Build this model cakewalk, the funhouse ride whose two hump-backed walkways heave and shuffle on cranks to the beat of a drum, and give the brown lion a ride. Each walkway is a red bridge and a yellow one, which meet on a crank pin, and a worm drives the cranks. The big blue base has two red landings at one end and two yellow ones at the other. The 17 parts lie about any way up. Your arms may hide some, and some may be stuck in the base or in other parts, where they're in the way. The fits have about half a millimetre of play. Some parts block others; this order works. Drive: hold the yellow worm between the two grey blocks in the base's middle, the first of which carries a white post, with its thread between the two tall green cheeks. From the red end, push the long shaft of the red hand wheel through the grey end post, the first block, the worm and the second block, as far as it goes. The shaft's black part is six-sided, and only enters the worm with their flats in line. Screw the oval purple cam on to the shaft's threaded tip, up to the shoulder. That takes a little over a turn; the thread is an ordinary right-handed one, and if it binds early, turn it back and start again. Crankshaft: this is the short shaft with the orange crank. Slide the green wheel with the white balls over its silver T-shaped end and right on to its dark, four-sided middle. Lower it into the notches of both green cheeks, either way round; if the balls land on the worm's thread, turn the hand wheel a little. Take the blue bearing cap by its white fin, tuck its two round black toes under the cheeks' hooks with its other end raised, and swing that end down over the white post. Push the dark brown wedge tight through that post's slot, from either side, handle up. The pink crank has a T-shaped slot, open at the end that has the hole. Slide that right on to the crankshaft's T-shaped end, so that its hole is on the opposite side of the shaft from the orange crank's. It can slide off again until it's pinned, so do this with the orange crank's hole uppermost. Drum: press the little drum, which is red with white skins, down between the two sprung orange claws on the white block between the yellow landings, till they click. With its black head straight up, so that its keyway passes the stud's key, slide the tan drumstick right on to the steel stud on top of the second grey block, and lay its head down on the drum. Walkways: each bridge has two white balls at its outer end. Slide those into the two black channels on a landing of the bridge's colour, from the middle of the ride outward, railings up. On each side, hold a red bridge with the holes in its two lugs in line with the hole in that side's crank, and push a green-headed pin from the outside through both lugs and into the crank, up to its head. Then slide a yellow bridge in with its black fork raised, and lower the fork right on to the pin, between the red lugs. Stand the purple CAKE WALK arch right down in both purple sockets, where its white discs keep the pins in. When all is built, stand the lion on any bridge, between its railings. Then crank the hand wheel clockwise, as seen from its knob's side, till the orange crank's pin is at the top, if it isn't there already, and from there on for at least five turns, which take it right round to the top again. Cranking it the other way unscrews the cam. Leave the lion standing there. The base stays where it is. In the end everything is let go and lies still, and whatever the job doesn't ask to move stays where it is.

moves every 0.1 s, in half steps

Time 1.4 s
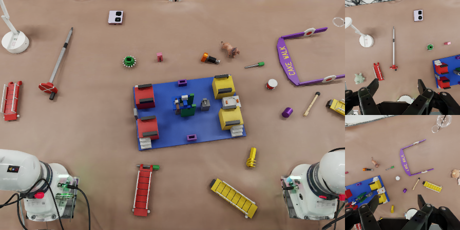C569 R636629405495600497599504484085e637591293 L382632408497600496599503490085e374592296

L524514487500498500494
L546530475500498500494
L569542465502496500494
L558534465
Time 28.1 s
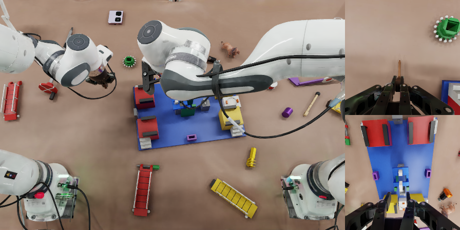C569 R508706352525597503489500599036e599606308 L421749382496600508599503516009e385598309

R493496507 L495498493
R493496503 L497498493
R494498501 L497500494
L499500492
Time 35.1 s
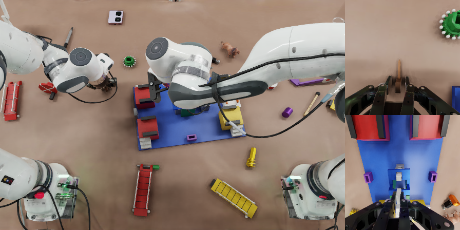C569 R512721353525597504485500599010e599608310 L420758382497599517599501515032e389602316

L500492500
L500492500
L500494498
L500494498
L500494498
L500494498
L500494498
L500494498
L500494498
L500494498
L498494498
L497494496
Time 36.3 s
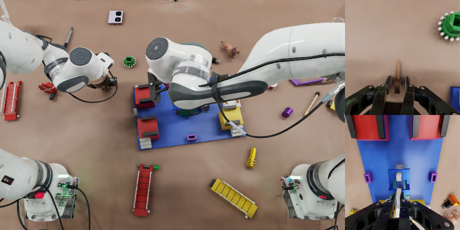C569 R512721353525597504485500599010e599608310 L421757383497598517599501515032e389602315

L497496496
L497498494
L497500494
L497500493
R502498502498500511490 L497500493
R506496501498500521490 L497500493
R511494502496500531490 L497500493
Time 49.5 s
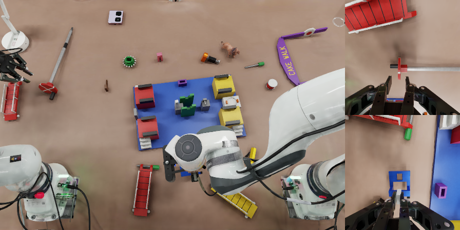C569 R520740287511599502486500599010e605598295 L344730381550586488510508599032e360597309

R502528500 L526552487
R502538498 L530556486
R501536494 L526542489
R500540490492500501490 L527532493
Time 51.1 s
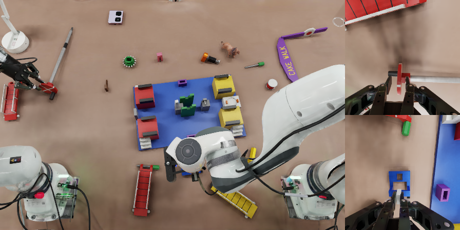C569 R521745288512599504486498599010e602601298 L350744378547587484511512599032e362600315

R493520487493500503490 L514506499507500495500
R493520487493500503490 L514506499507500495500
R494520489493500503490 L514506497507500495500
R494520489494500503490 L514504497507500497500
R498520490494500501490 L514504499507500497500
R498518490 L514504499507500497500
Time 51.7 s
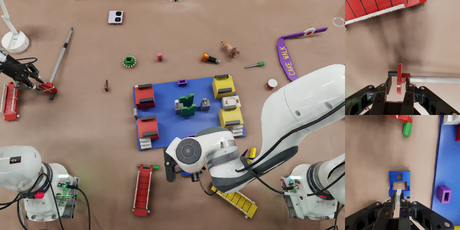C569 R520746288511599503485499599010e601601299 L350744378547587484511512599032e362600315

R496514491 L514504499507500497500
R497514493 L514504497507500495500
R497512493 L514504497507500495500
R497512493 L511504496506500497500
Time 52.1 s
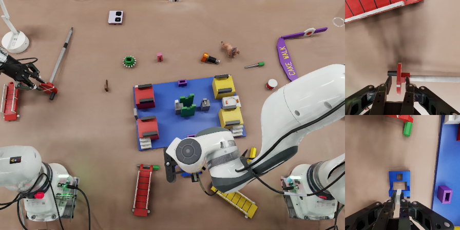C569 R520746288512599503485499599010e601601299 L351744378547587485511511599032e362600315

R497512493 L510502498
R497512493 L508502499
R497512493 L508502499
R497512494 L508502499
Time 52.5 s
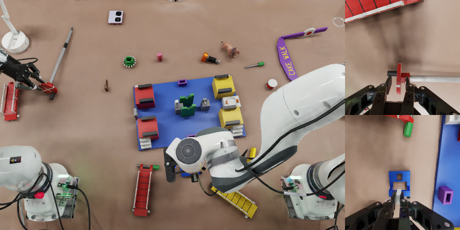C569 R520747287511599502486500599010e601601299 L351744379547587485511511599032e362600315

R497510496 L508502499
R498506498 L507500497
L507500497
L506498497
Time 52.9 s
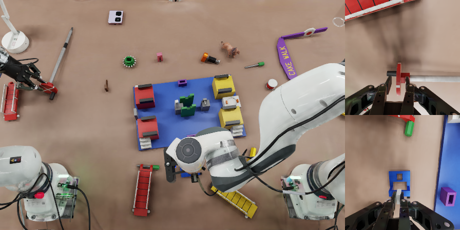C569 R520748287511599501486501599010e600602300 L351745379548587486511510599032e362600315

L504496497
L502496498
L502496498
L502496498
L502496498
L502496498
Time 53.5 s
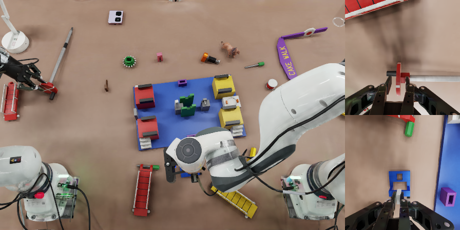C569 R520748287511599501486501599010e600602300 L352745379548587486511510599032e362600315

L500494498
L500494498
L500494498
L500494498
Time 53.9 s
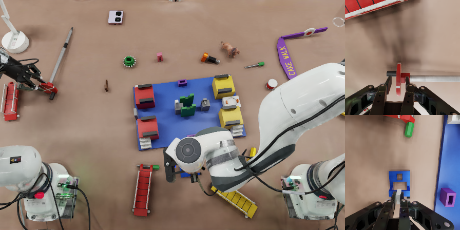C569 R520748287511599501486501599010e600602300 L352745378548587487511509599032e362600315

L500494498
R502500500500500500522 L500494500502500500468
R502500500500500500522 L500494500500500500468
R502500500500500500522 L500496500500500500468
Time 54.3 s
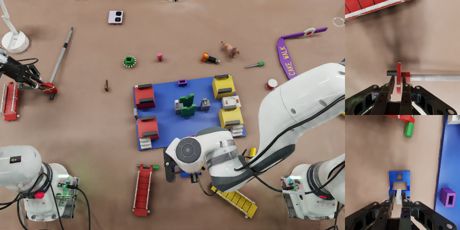C569 R520748287511599501486501599024e600602300 L352744378548587487511509599013e361600314

R502500500500500500514 L502498500500500500482
L502500500500500500491
L500500500500500500492
L500500500500500500492
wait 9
R500480500 L500472500
R498460498 L500444500
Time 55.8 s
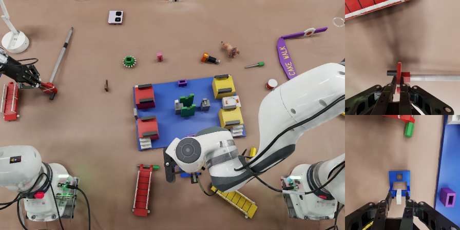C569 R520748287511599501486501599032e601602300 L352744378548587488511508599008e362599313

R504422499500498498500 L501424486500512498492
R513386502502496498500 L502412469500522498492
R549398511505488493500 L499434453498532500492
R583424519509480492500 L496460448498536500492
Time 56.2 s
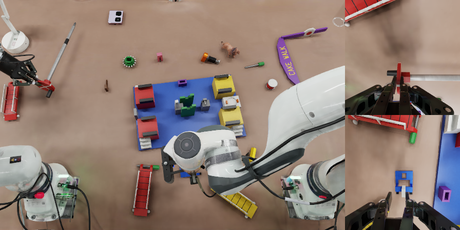C569 R519737284511599497483505599032e606598294 L353735376548586485520506598008e363596307

R612460520510478490500 L496484444498538500492
R630484520510476488500 L494498446498538500492
R635494523510476488500 L494500448496538501492
R629494525508476490500 L495498450496540501492
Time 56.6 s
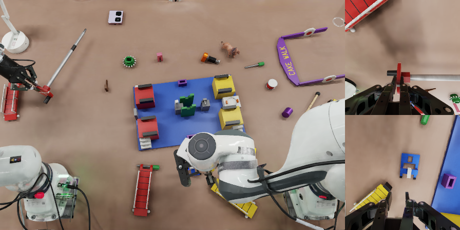C569 R534736284516599498472507596032e614592280 L353735369546586478536505593008e363595305

R623492528509474492500 L497496452496540501492
R619490526507474495500 L497494454498540500492
R615488525507474495500 L497494452498540502492
R613486528503472495505 L497492452498540502492
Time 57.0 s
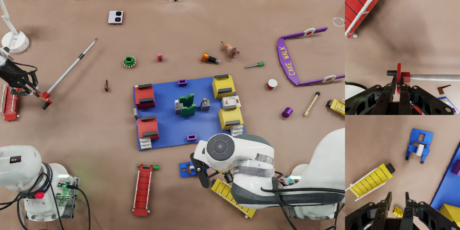C569 R550737286521598500460508591032e622591266 L354737363542586470553504585008e363595305

R613486526501472496505 L499492451498540502492
R613486526497470496505 L499492453498540502492
R613488526494468499500 L497494452500542502492
R611488528490466500500 L497494450500544502492
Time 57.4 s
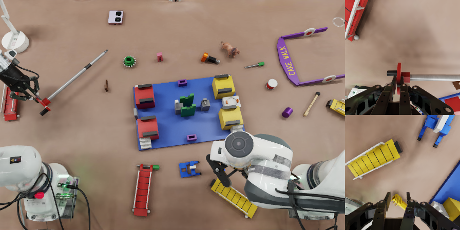C569 R565738289524597500447513584037e631591258 L354738356536586463567503574008e364594303

R601488526490470502500 L496494456500540502492
R595490529487466505500 L495496452500544502492
R593492531483462507500 L494498448500550502492
R584494535478458512500 L495500442502554502492
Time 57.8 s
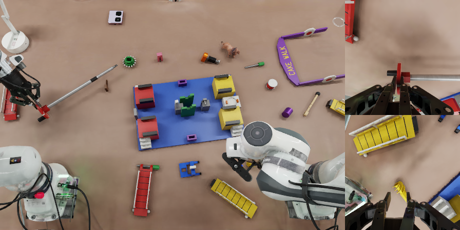C569 R578739294524597497433519572037e638592254 L355739349530585457581501558008e365594300

R572496537476458515500 L495502440503556504492
R552496539475458521505 L495500440503556504492
R537496544476460523505e480528414 L495498440502556502492
R526494540487472517505 L494494458502542502492
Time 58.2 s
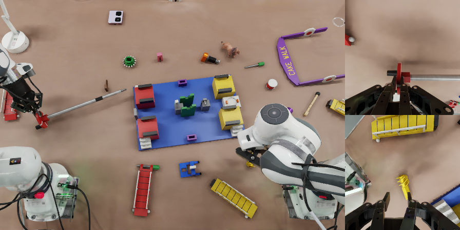C569 R585740299517598487418521553042e639593250 L356741340519586452593500536008e367592297

R520492539489476516500 L493494463502538502492
R509494529488476514500 L492494467503538504492
R502494524487476517500 L492494467503538504492
R499496518488484514500 L494492477503528504492
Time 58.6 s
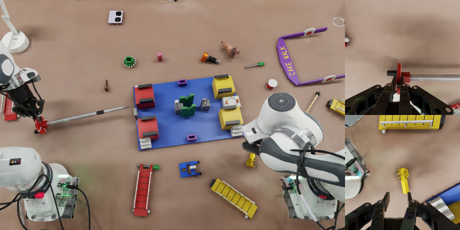C569 R587740305514598485411519542042e636593249 L356742335512586451598498521008e367591293

R495498517488486514500 L492490487503518504492
R490500514488488512500 L489488498501512504492
R486504515486486513500 L486488503501510504492
R485504515484486513500 L487488505499508506492
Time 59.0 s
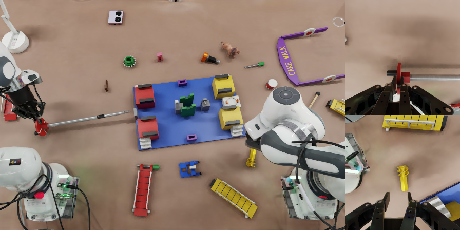C569 R587739307511598483408516535042e635593250 L356742333511587451598498517008e368591291

R481504516484486513500e470488548 L486488503499508506492
R481504516484488513500e470488546 L486488503499508506492
R482504512488492510500 L487488505499508506492
R483502505491496508500 L489488504499508504492
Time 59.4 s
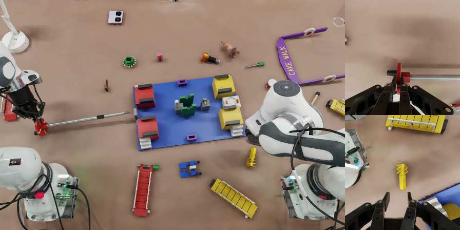C569 R587740310509597479406515530042e633592254 L356742333510587451599498517008e368591291

R484502501493498507500 L489488504499506504492
R486500499493498507500 L489488504499506504492
R486500499495498507500 L489488504499506504492
R486500499495498507500 L489488504499506504492
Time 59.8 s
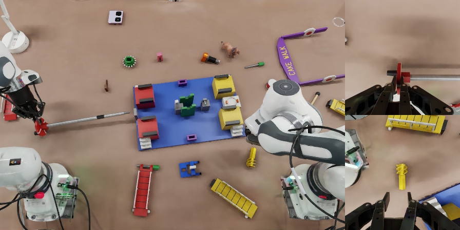C569 R586740310508597479405515529042e632591256 L356742333510587451599498517008e368591291

R486500499495500507500 L489488504499506504492
R487500498495500507500 L491490504499506504492
R487500498495500505500 L493490503
R487500498495500505500 L494492501
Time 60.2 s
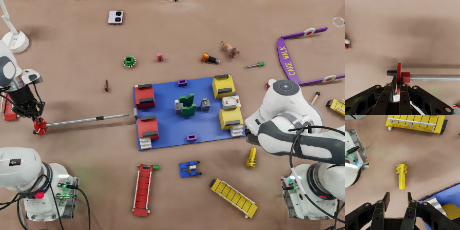C569 R586740310508597479405514529042e632591256 L356741334507587451599499513008e368591291

R487500498495500505500 L494494499
R487500498495500505500 L494494499
R487500498495500505500 L494494499
R487500498495500505500 L496494499
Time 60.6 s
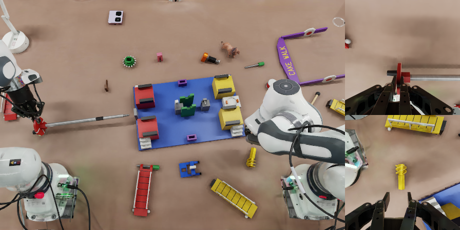C569 R586740310507597478405514529042e632591256 L355741334507587451599499513008e368591290

R489500498495500505500 L496494501
R493500497 L496494501
L498496500
L498496500
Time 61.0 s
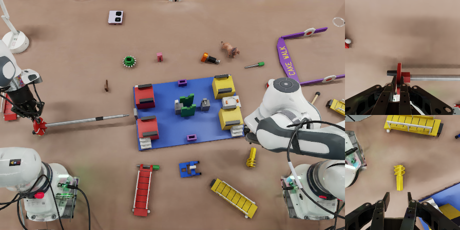C569 R585740310506597477405513529042e631591257 L355741334507587451599499513008e368591290

L498496500
L498496500
L496496501
L496496503
L496496503
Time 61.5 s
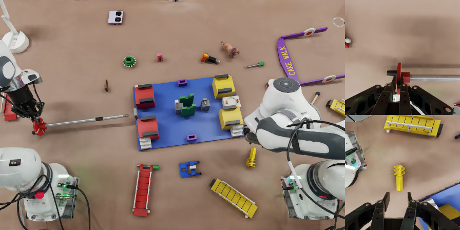C569 R584740310505597476405512529042e631591258 L355741333507587451599499513008e368591290

L499496504
L498498502
L498498502
R503516493500500498500 L498498502
R504534487499500494500 L498498502
R503550483501500494500 L498498502
R503562483500502492500 L498498502
R505564485500504492500
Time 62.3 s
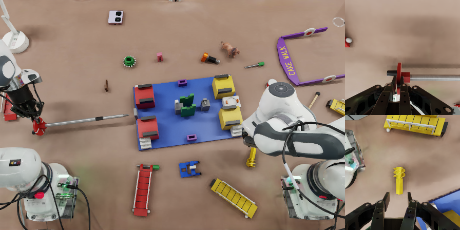C569 R584745307508597476405514528042e628590262 L355741333507587450599500514008e368591290

R510560486501506494500
R509544492501504496500
R511536496
R512532498503502495500
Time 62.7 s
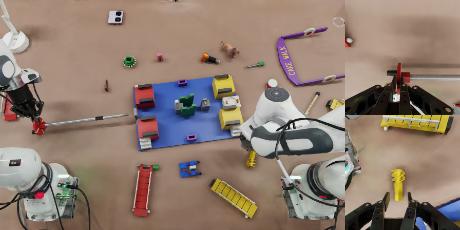C569 R584750305508596474406516529042e624590271 L355740334507587450599500514008e368591290

R511524502505502495500
R511524502505502495500
R513526502505500495500
R513524502505500495500
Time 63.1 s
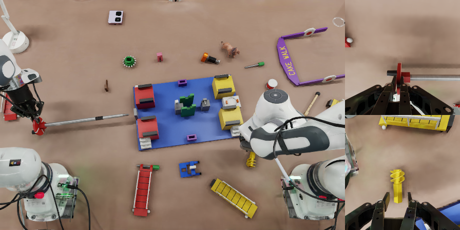C569 R584753305508596474406516529042e623590275 L355740334507587450599500514008e368591290

R512526500505500495500
R514528499505500495500
R512526500506500497500
R513522502506500497500
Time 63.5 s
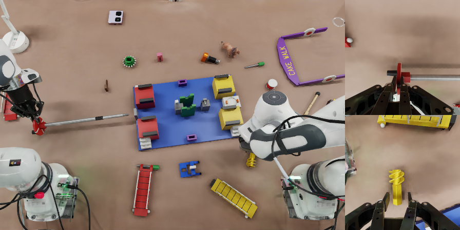C569 R584755304508596474406516530042e621591278 L355740334507587450599500514008e368591290

R514516501506500497500
R514512501505498495500
R515510503505498495500
R513508504507498497500
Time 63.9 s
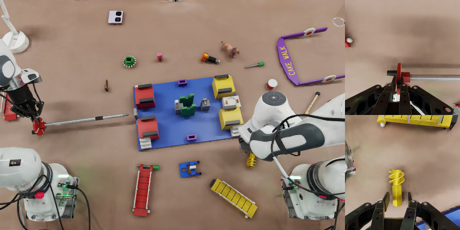C569 R584756304508596473406516529042e621591280 L355740334507587450599500514008e368591290

R513508504506500497500
R513508504506500497500
R513508504506500497500
R513508504506500497500
R513508504506500497500
R513508502506500497500
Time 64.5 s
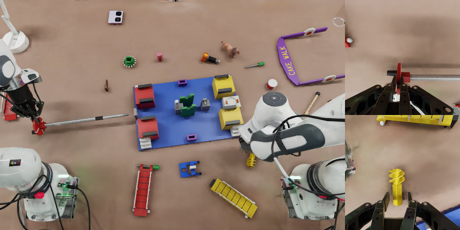C569 R585756305508596475406516530042e621591280 L355740334507587450599500514008e368591290

R510506500
R506504499
hold
hold
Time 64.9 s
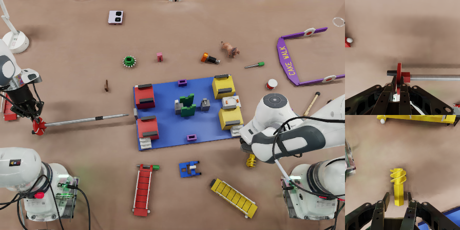C569 R586756304509597476406516530042e621591280 L355740334507587450599500514008e368591290

hold
R500502502502500498460
R500502500500500498460
R500502500500500500460
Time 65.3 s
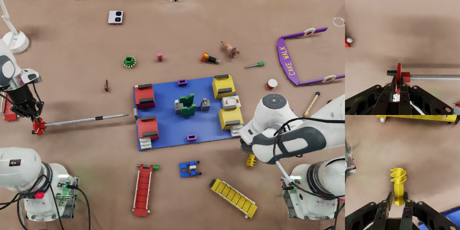C569 R586757305510597476406517530025e621591280 L355740334507587450599500514008e368591290

R500500500500500500472
R498500500500500500479
R498500500500500500479
R498500500500500500479
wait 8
R498474500
R498446500
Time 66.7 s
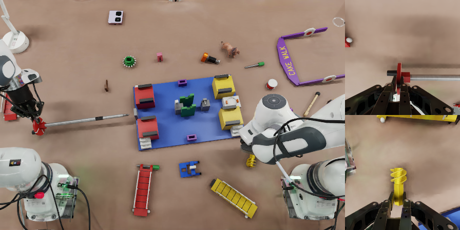C569 R586756304510596476406518530021e621591278 L355740333507586450599500514008e368591290

R493402505500506500490
R485362515505510503490
R469336532511520504490
R458326538516528507490
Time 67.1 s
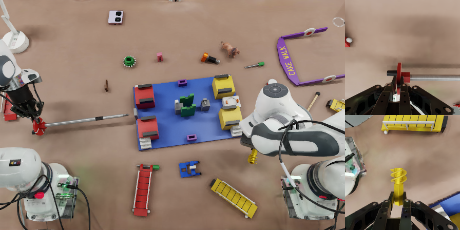C569 R585743307512596474409521536021e627591263 L355740333507586450599500514008e368591290

R464366525514524508490
R450380526510528510490
R437388530508534509490
R413392545504540509490
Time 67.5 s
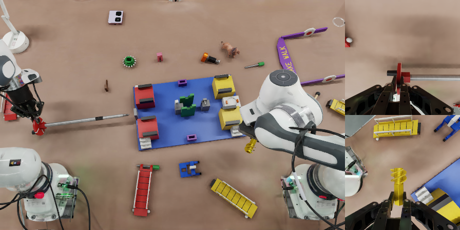C569 R579727314508598481416517552021e633594247 L355740333507586450599500514008e368591290

R397392560504542509490
R400408564504540509490
R408430560501534506490
R414448551499530504490
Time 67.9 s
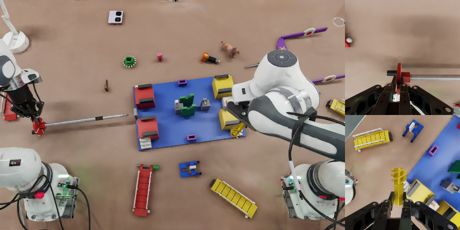C569 R566716324500599486429510570021e630594248 L355740334507586450599500514008e368591290

R414466549496528503490
R410474554496526503490
R407478558497526505490
R404486561499528504490
